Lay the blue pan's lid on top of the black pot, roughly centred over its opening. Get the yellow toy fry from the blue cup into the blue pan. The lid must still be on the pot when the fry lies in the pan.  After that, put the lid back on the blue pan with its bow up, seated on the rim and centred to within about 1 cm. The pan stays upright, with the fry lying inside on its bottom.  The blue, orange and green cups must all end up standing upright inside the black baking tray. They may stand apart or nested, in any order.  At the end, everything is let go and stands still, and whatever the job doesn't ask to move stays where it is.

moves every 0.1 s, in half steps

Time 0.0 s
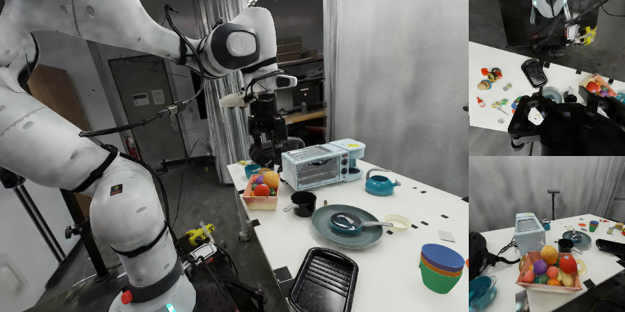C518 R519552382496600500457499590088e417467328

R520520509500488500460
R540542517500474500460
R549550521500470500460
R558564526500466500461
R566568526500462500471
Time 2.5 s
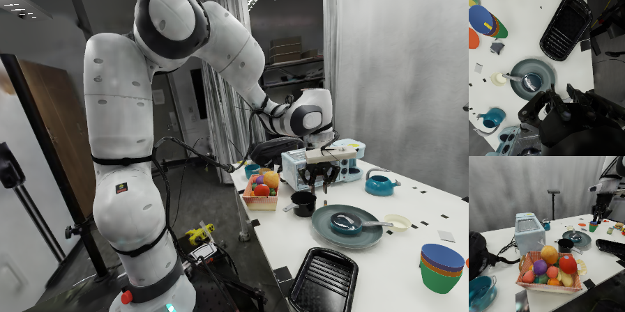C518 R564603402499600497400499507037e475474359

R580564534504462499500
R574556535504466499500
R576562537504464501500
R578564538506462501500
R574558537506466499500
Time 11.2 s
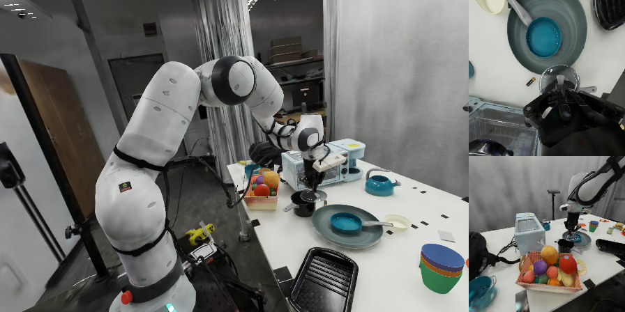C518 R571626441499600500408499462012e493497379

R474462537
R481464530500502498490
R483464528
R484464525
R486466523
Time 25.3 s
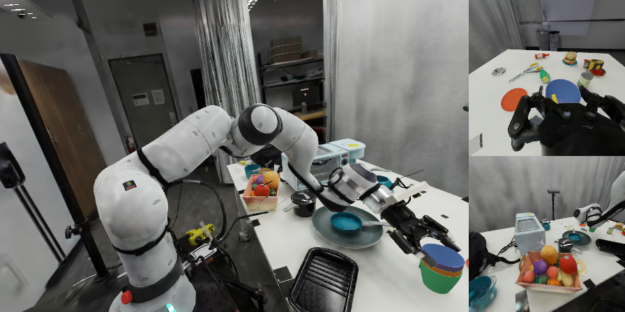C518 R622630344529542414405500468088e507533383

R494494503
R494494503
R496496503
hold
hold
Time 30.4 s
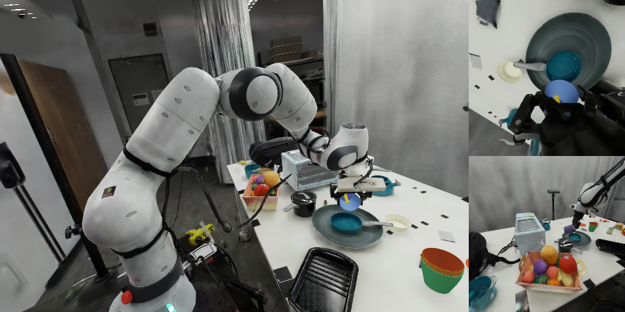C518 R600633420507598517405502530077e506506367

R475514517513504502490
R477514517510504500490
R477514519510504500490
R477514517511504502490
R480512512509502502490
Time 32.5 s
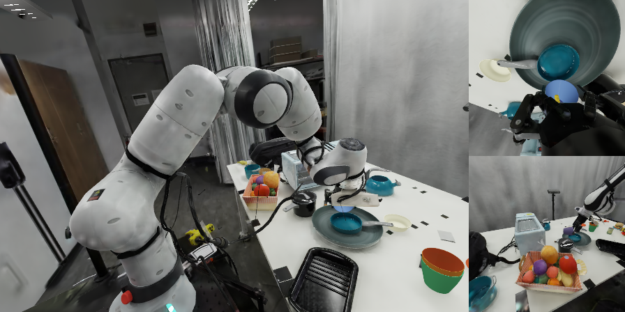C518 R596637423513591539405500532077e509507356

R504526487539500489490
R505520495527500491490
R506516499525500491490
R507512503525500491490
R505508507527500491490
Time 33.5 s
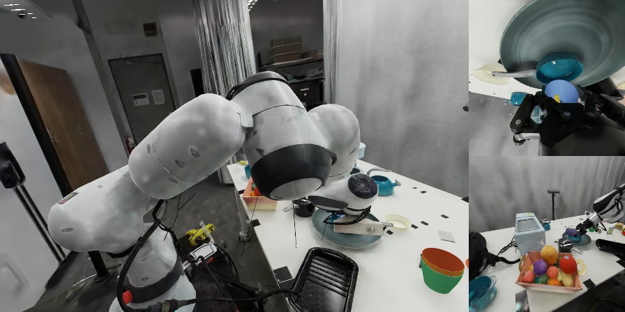C518 R595641420521573565405500532077e516522325

R511508502523502492490
R511508502523500492490
R511506502517500493490
R513504502513500494490
R513502504507500497490
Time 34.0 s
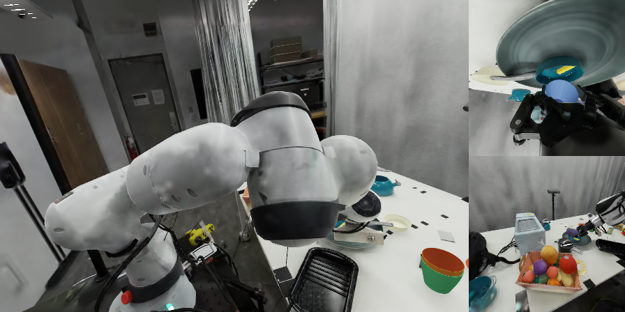C518 R594642420524566571405499532077e516531316

R511498506
R511498506
R511498504
R511502502
R510504500
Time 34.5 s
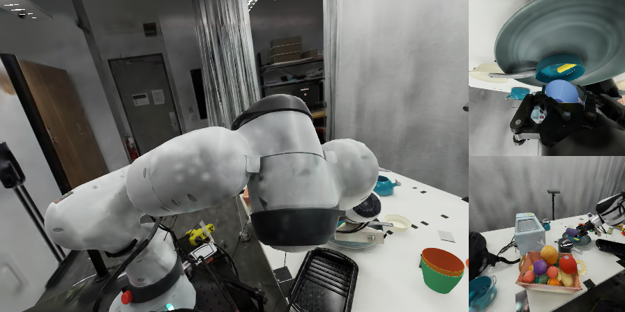C518 R595642420524565572405500531077e516532315

R510504500
R506502501
R504500501
hold
hold
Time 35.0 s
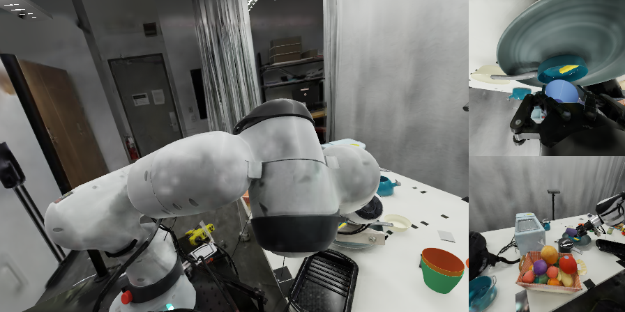C518 R596642420525564573405500532077e516533315

hold
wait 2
R488482488485500505490
R480464477469500510490
R471448465454498515490
R463432456442498517490
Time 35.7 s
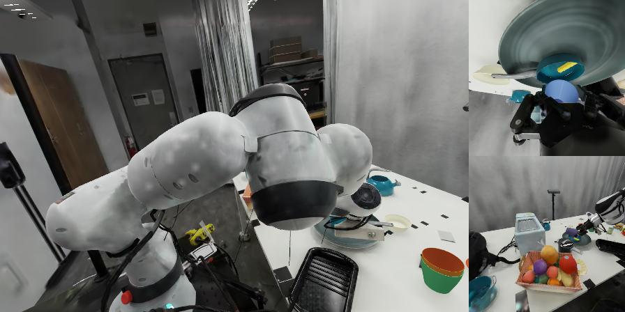C518 R595641420521572566405498532077e515525322

R461420444436498518490
R459412434434502518490
R455414423436504516490
R450422416438504516490
R442438409440502515490
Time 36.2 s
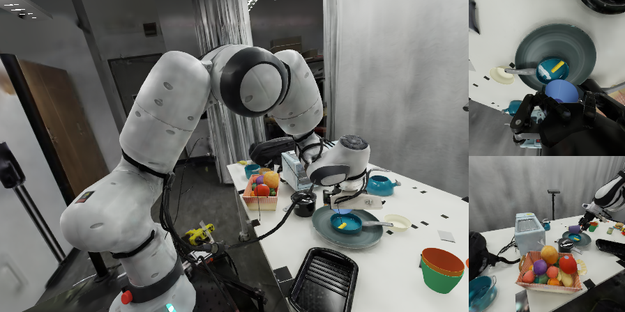C518 R589630413511593536405500530077e504497349

R435454402442502517490
R430468397444502515490
R426478396446502514490
R441482422461502511490
R439482426463502511490
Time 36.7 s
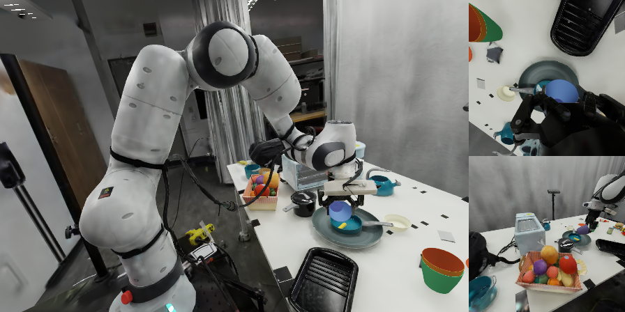C518 R580626398503600504404502528077e494488360

R436482420459502512490
R449484432467502510490
R442482431465502511490
R437480426461500511490
R447480437469500508490
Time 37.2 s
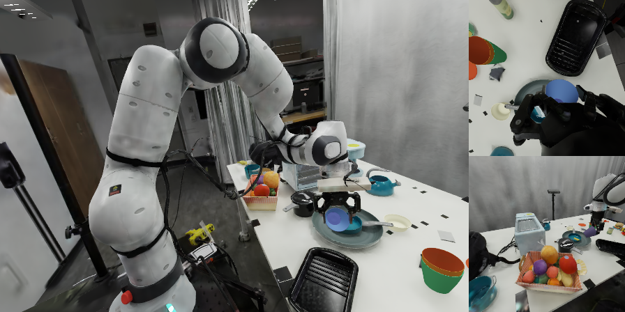C518 R571626387497598480404502527077e490486364

R443480435465500509490
R435478427461500511490
R446480439469500510490
R443480435465500511490
R438480428461500511490
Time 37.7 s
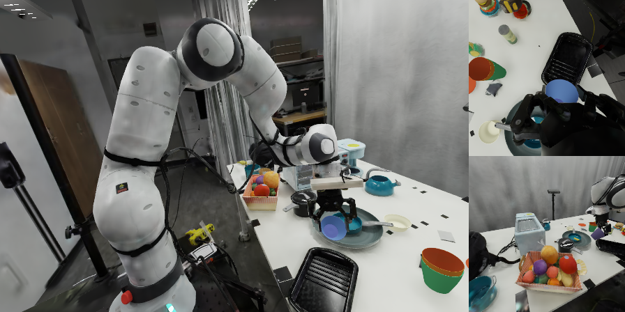C518 R563625376492591459403502524077e488485367

R448480440469500508490
R444484439465500509490
R440484430459500512490
R451486442469502510490
R448490439465500511490
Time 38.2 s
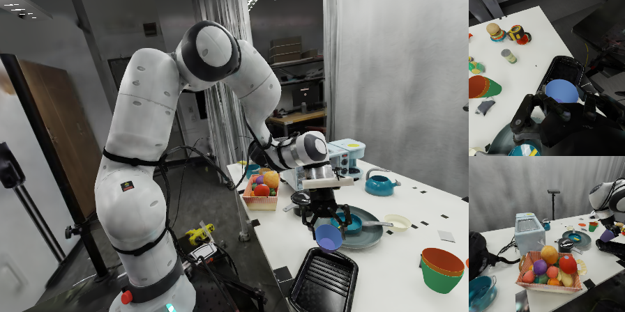C518 R555623366488579440403502522077e486485371

R444492429459500512490
R453494442467500510490
R448496440463500511490
R443492433459500512490
R453492444467500510490
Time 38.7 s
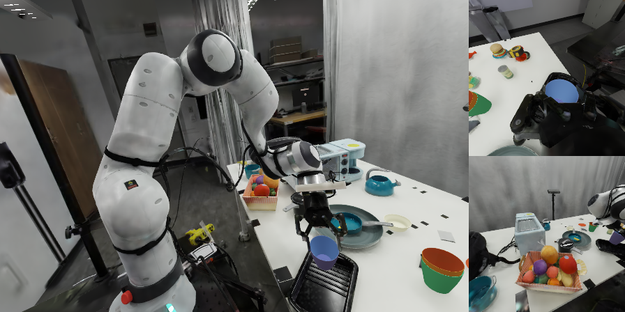C518 R547622355485562423402501520077e487488375

R450504440465500511490
R450512438463500511490
R455512443467500510490
R466528458475500507490
R477534474485502505490
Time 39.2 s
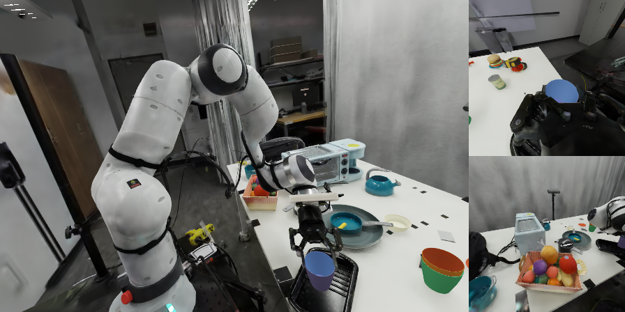C518 R540626347484547413402500519077e489494380

R485534483489502504490
R492532487493502503490
R497528493
R499524494
R499524496
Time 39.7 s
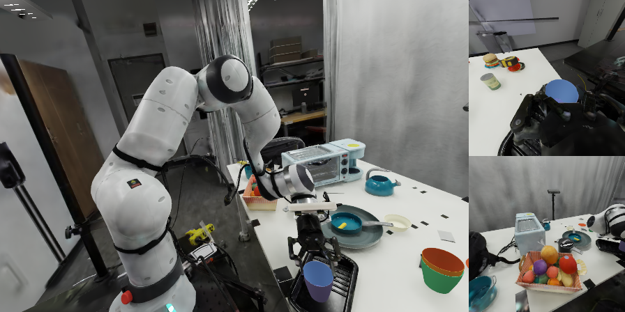C518 R538632345483543411402500519077e492499383

R500522498
R498524498498502500490
R498524498
R498520498
R498514498
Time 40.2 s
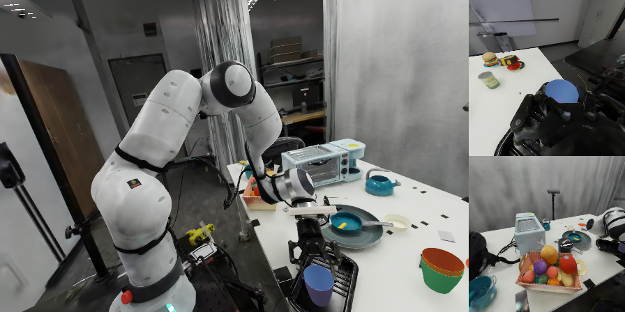C518 R538635344483542411402500519077e493502384

R498510500
R498506500
R498504500
R496504501
R496504501
R496504501
R496504501
R496502501
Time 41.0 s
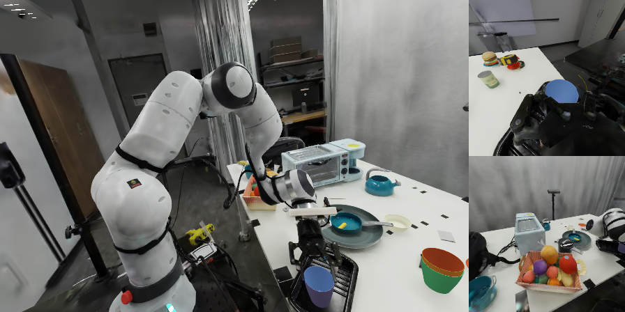C518 R538635345483542411402500519077e493503385

hold
hold
hold
hold
hold
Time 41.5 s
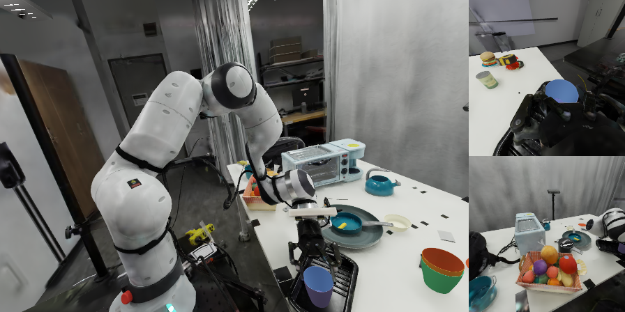C518 R538636345482542411402500520077e493503385

hold
R500500500500500502514
R500500498500500502512
R500500498500500502512
R500500498500500500507
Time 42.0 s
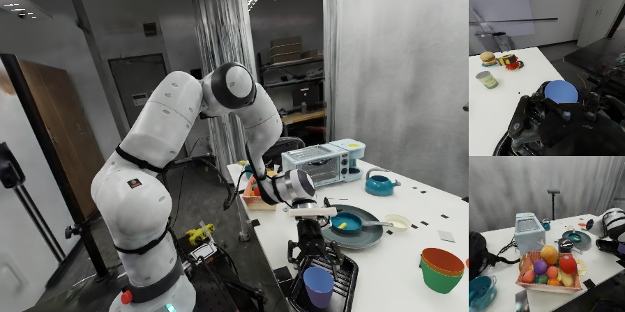C518 R538636345482542411402500520089e493503385

hold
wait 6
R508468531
R515436560
R541432568500494500500
R562438562500488502500
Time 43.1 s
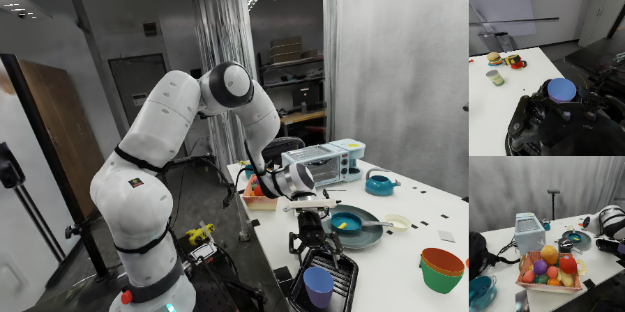C518 R542631351484543411402501518089e492502386

R570454546498488502500
R580474524496486503500
R589488510494484503500
R600500502494482501500
R606508499492480501500
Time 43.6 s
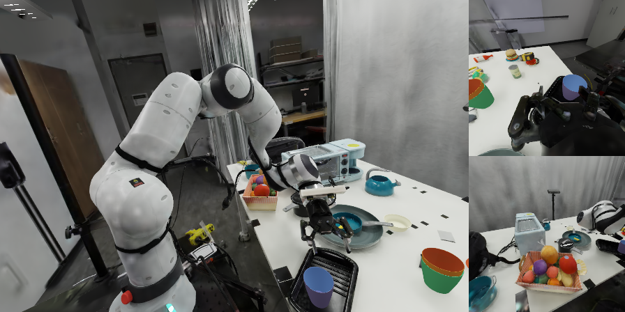C518 R556628357492544411400500509089e492504387

R610512500494480501500
R612516501494480501500
R615518505496480501500
R617518505496480499500
R617518505498478498500
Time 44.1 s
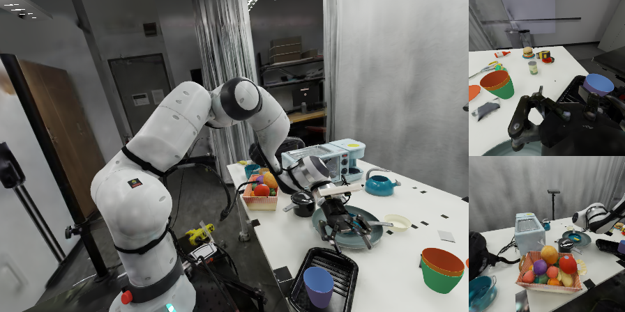C518 R574630358503543410400500497089e497513388

R617520505498478498500
R615520505498478500500
R615518505498480500500
R617518505498480500500
R619520504498480498500
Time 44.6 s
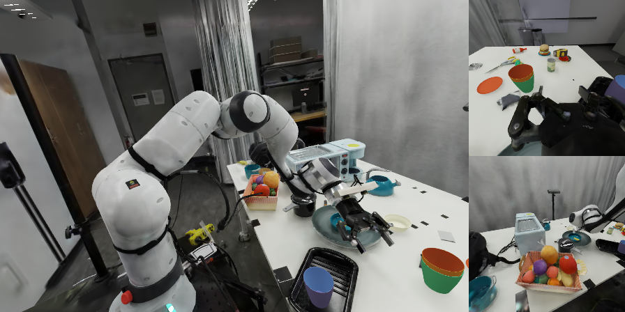C518 R592633360514543411401499485089e501522388

R613520505498480498500
R590516502498484498500
R578514502498486498500
R571510501498488498500
R567508500498490498500
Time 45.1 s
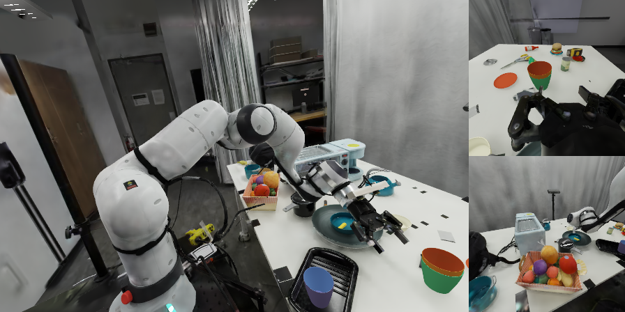C518 R605636362521543412403499476089e504530386

R561508499498490498500
R554508496498492498500
R548506495498492498500
R544504494500492498500
R544504494500494498500
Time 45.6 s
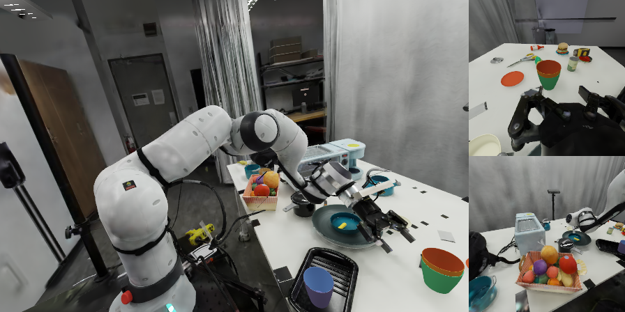C518 R610637363525543413404499472089e506535386

R541502492500494498500
R539502493
R533502492
R527502491
R523500492
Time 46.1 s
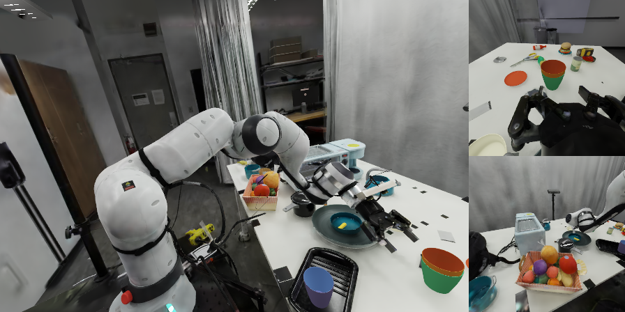C518 R613637363526543414404499471089e507537385

R521500490
R521498490
R518498488
R515500491
R509502494
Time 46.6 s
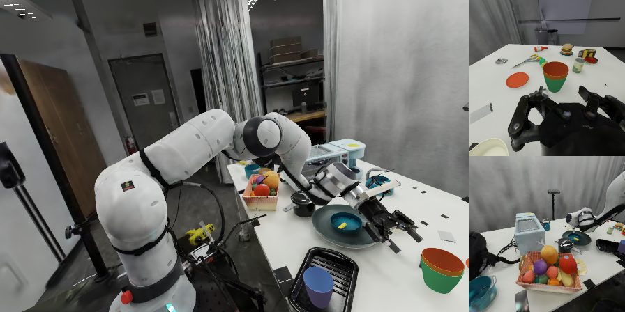C518 R616637362527542413405500470089e507538384

R504504501
R499504504
R497502505
R496500503
hold
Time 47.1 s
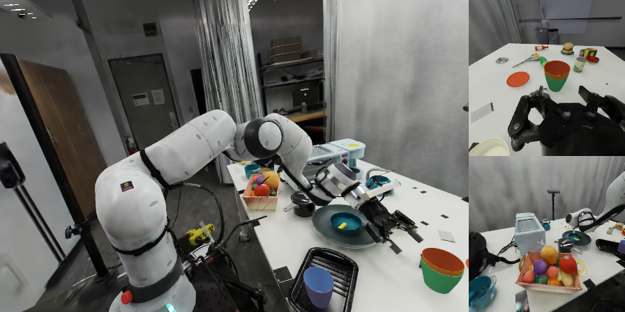C518 R616638362527542414405500470089e508539383

hold
R498498498
R498498498
R498498498
hold
R509504474
R519508452
R524510445
R526510442
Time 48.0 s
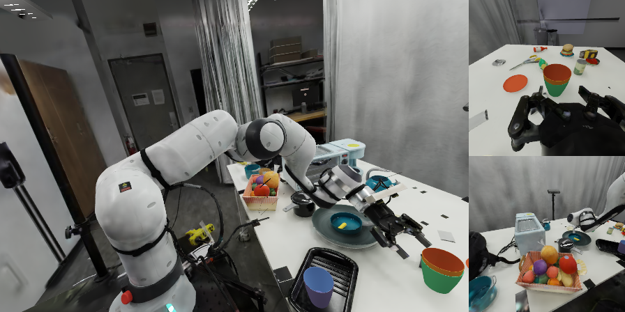C518 R618638356526542413404500471089e509539381

R525510451
R523506459
R518504468
R516502475
R514502479
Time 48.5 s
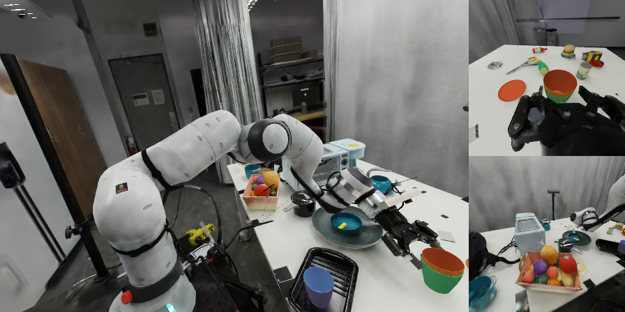C518 R621638348525543413404500472089e511539378

R512502479
R512502479
R510502480
R510502480
R507502484
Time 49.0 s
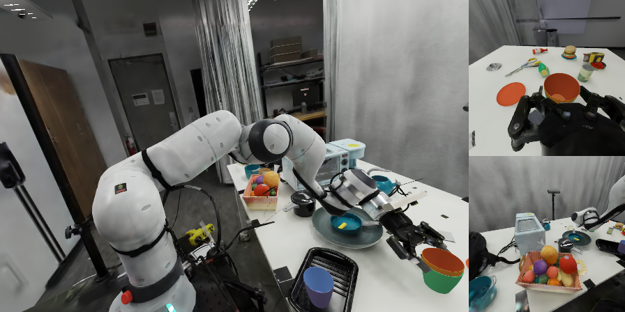C518 R622638345525543413404500472089e512539376

R506502491
R505504493
R503504495
R503502495
R504502497
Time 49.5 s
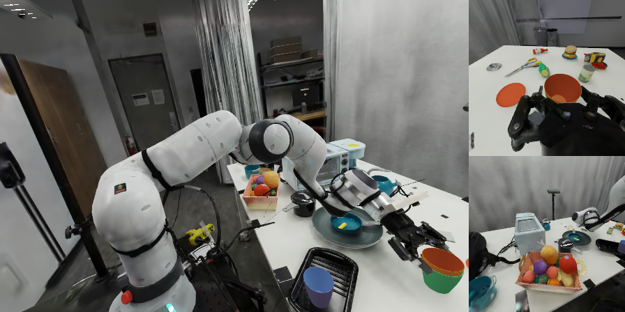C518 R623639345526543413404500471089e512539376

hold
hold
hold
R496498503
R496498503
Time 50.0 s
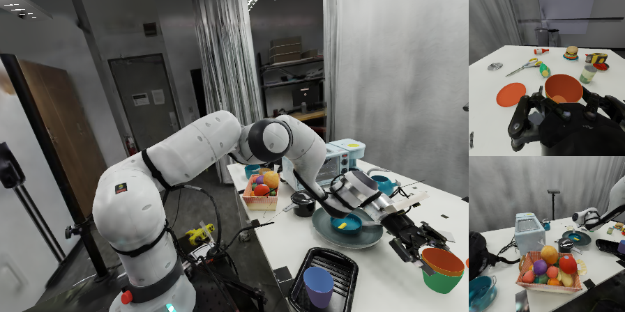C518 R623639344527542414405499470089e512539376

hold
hold
hold
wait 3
R498500500502500500460
R498500500502500500460
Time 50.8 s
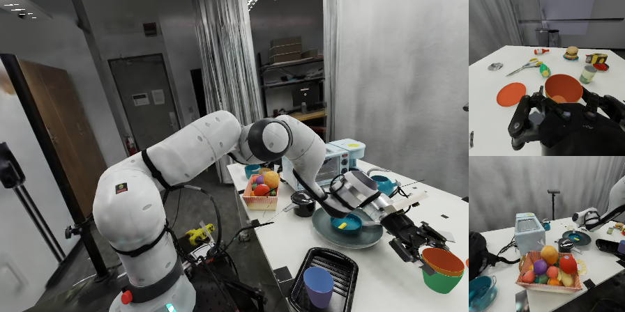C518 R623639344528542413405499469082e511539377

R498500500500500500460
R498498500500502500460
R498500500500502500460
R498500500500502500460
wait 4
R496456501
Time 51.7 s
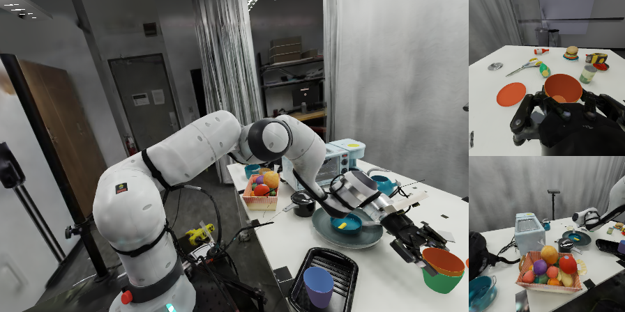C518 R623639344528542414405500469077e511538377

R496412501
R467386506500506500490
R437374514498512502490
R406408520499516504490
R389448525499518504490
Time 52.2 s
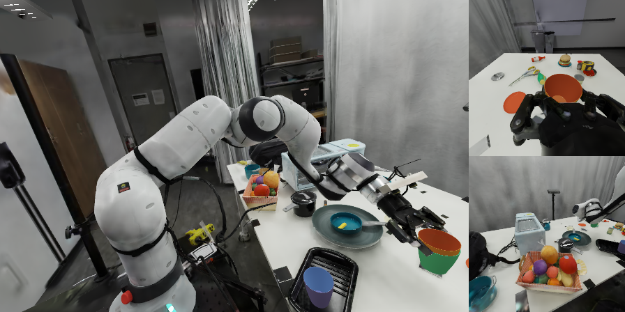C518 R617622347522543412403501476077e508525379

R384480524499518504490
R384498522498518502490
R388500519498518502490
R393498518498518502490
R396494519498520500490
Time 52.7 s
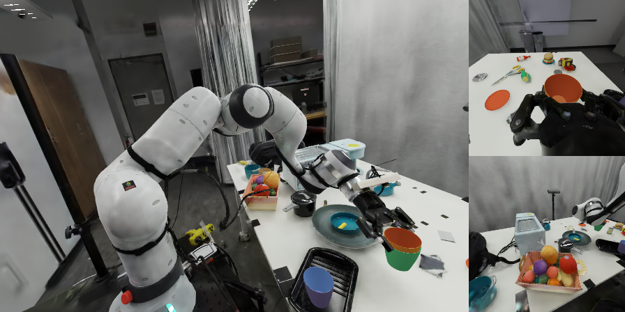C518 R598623351511542410401500488077e503517383

R398490521498520500490
R400490523500518500490
R400490523500518500490
R398490523500520500490
R400490521498520500490
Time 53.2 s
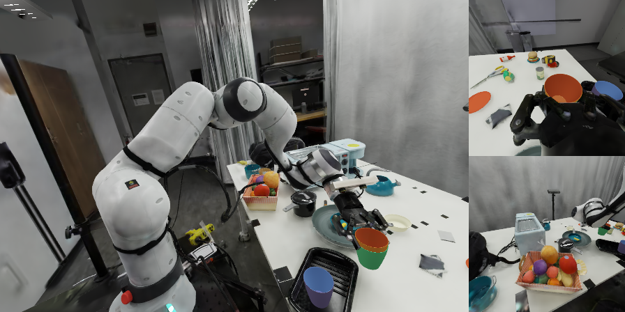C518 R580624356499543410400499501077e499512385

R402490522498518500490
R402492522498518498490
R402492522498518498490
R404502522498518498490
R410510521500518498490
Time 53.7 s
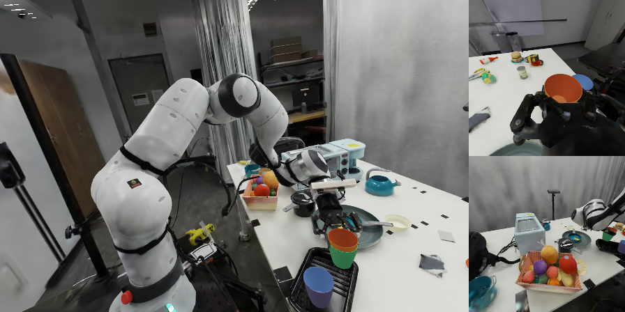C518 R562625361488542410401499513077e495509387

R420516517500516498490
R445508510498510498490
R468516504498506500490
R484522501
R494528499
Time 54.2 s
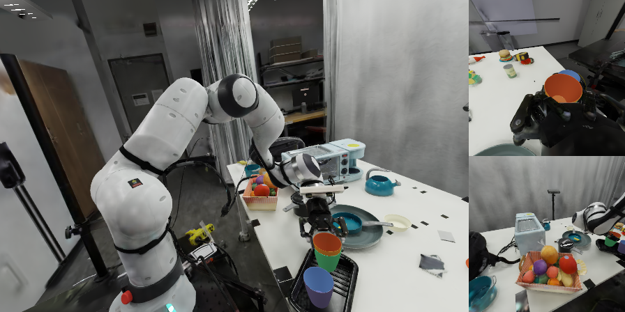C518 R552629363482543411402499519077e494509388

R498534500
R502538500
R507538503
R511536504
R513534506
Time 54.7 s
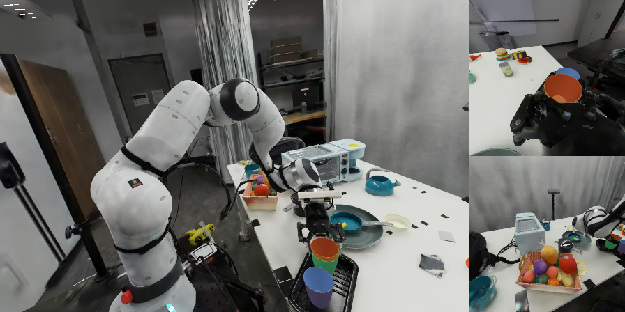C518 R550633362482541411402498519077e495511389

R514534508
R516532507
R516526507
R518522507
R518518507
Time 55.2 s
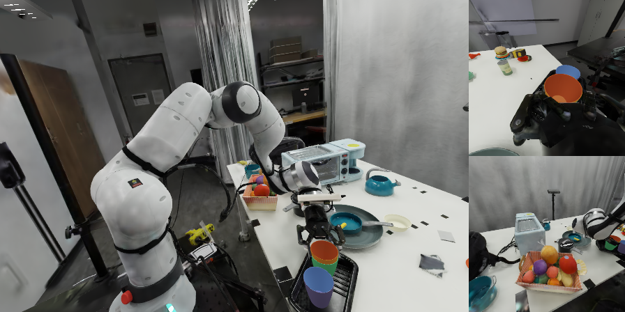C518 R550636362482541411402498519077e496513390

R518516507
R515516505
R515516505
R513514504
R511510502
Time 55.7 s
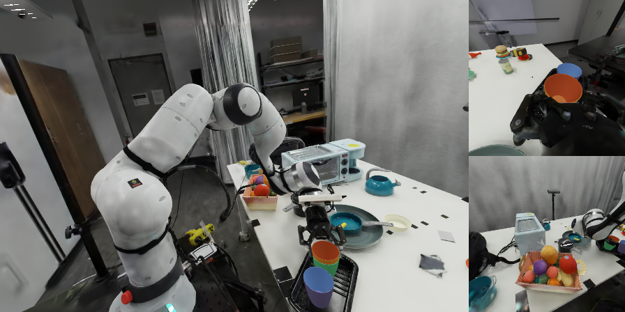C518 R551637363482542411402499519077e496515390

R506506501
R504502499
hold
hold
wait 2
R500498500500500500514
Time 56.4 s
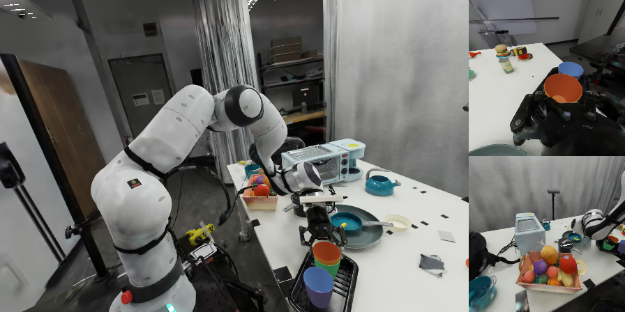C518 R552638363482542411402499520077e497516389

R500498500500500500512
R500498500500500500512
R500498500498500500507
hold
R502496498
R502496498
R500496498
R500496498
hold
